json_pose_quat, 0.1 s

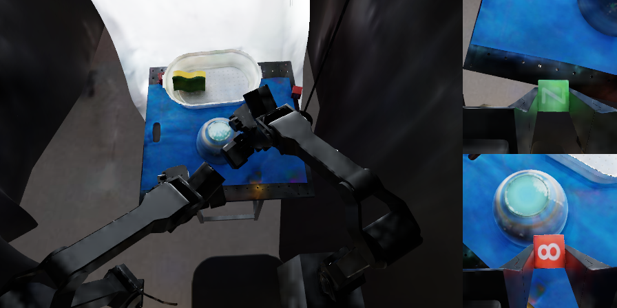R 359 -57 100, 38 31 -87, 63 -78 -1, 24. L 216 103 69, 40 6 -92, 20 -98 2, 25. Camera -15 -3 817, 42 -2 -91, -6 -100 -1
{"right": {"position": [0.359, -0.057, 0.100], "rotation": [0.086, -0.913, -0.321, -0.237], "gripper": 0.024}, "left": {"position": [0.216, 0.103, 0.069], "rotation": [0.011, -0.974, -0.098, -0.205], "gripper": 0.025}}

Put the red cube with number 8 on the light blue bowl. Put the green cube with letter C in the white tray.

{"right": {"position": [0.370, -0.022, 0.120], "rotation": [0.087, -0.913, -0.320, -0.237], "gripper": 0.014}, "left": {"position": [0.216, 0.102, 0.068], "rotation": [0.009, -0.975, -0.092, -0.202], "gripper": 0.014}}
